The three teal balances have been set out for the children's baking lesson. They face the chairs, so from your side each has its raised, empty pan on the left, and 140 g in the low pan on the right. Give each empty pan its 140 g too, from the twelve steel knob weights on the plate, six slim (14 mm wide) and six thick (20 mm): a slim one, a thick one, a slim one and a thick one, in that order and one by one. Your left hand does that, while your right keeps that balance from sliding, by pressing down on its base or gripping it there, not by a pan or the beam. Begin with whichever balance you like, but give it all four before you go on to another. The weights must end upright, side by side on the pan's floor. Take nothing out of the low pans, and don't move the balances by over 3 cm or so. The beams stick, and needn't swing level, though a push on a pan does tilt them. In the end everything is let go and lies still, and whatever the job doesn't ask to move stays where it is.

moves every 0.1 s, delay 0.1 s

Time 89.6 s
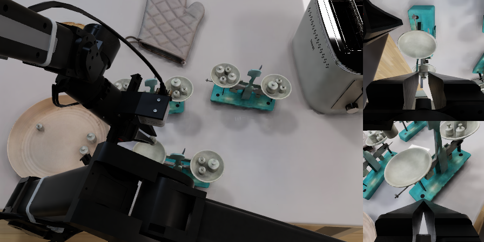C562 R478666311556556561558527423000 L487643320555582484525502597014

R497497497484482481500 L500498501
R497497497483481480500
R498500499483481480500
R500503501483482480500
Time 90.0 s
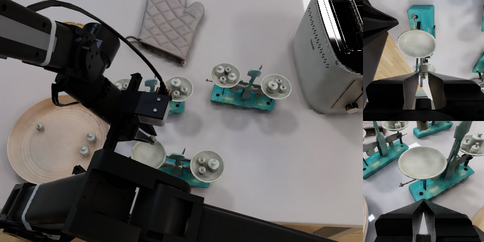C562 R477665310555555563576498435000 L487642320555582484525501597014

R501505502484483481500
R502505503484483482500
R502505503485483483500
R502504504485484483500
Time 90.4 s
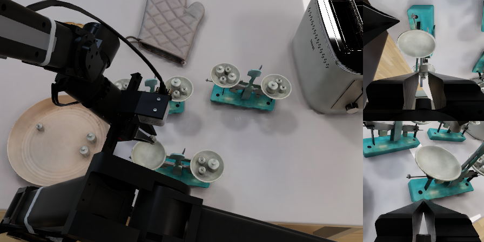C562 R478667311554553565584466459000 L487642320555582484525501597014

R501503505485484484500
R502503505484483483500
R502503505485485484500
R501503504487486486500
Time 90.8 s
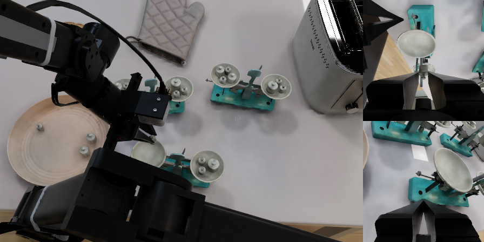C562 R478669312552554567581444483000 L487642320555582484525501597014

R502503503490490490500
R501502503493493493500
R501501502496496496500
R501499501497498497500
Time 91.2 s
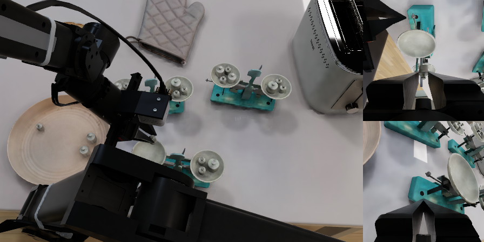C562 R478670313550554567577436494000 L487642320555582484525501597014

hold
hold
hold
hold
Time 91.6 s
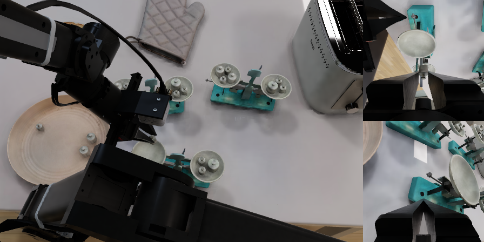C562 R478670313550554567576435496000 L487642320555582484525501597014

hold
hold
hold
hold
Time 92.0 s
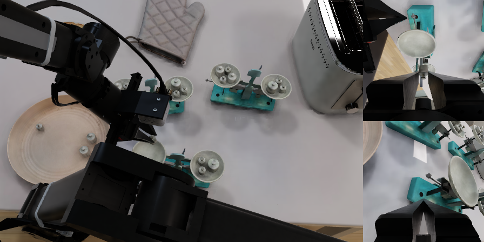C562 R479670313550554567575434497000 L487642320555582484525501597014

hold
hold
R501502502
R502504503499499499500
R503506505
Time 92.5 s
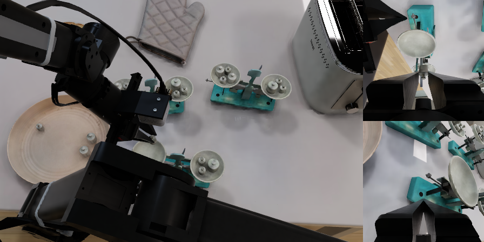C562 R479670314551555567575434497000 L487642320555582484525501597014

R503506505
R502506505
R502505505
R502509503500500501500
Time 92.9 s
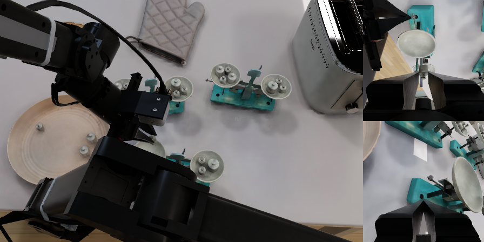C562 R480671315551555566575434498000 L487642320555582484525501597014

R501512501
R501513497499501501500
R502511495498501501500
R502510495498502502500
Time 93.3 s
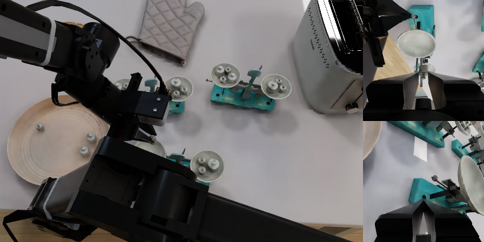C562 R480673316551555566575434498000 L487642320555582484525501597014

R502510495498502502500
R502510495498502502500
R502510495498502502500
R502510495498502502500
R502510495498502502500
R502510495497502502500
R502510495497502502500
R502510495497502502500 L500504500
R502510495497502502500 L500508500
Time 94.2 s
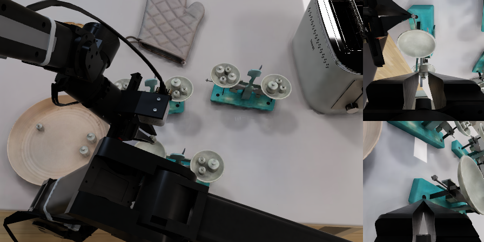C562 R480673316550555567575434498000 L487642320555582485525501597014

R502510495497502502500 L500516500
R502510495497502502500 L499521499
R502510495497502502500 L499522499
R502510495497503502500 L500520500
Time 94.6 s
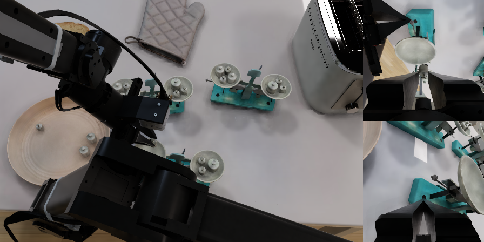C562 R480673316550555567575434498000 L487647320555582485525501597014

R502510495497503502500 L500516500
R502510495497502502500 L500514499
R502510495497502502500 L500511498
R502510495497502502500 L500509498
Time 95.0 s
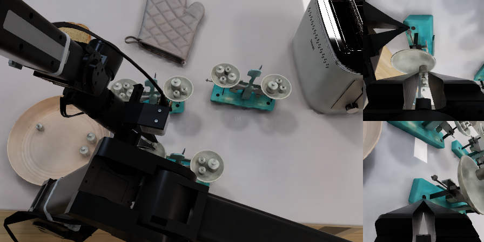C562 R480673316550555567575434498000 L487652321556582485525500597014

R502510495497503502500 L500507498
R502510495497503502500 L500506498
R502510495497502502500 L500504497
R502510495497502502500 L500503497
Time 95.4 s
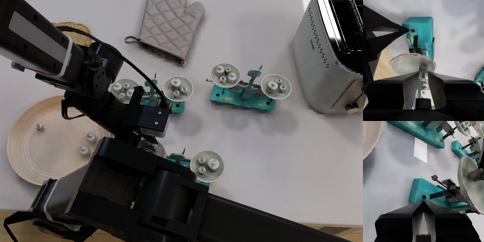C562 R480673316550555567575434498000 L487654321556582485525500597014

R502510495497503502500 L500503497
R502510495497503502500 L500503498
R502510495497502502500 L500503498
R502510495497502502500 L500502498
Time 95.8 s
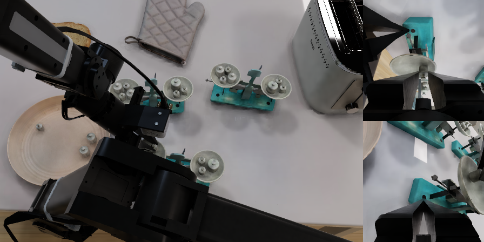C562 R480673316550555567575434498000 L487654321556582485525500597014

R502509495497503502500 L500501498
R502509495497503502500
R502510495497502502500
R502509495497502502500
